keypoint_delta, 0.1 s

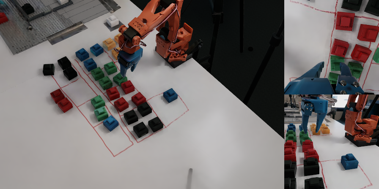R -29 777 624, -1 100 3, -71 1 -70, 27. Camera 838, 1 82 57, 100 -1 0

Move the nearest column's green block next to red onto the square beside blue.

R491502503502499503496500497
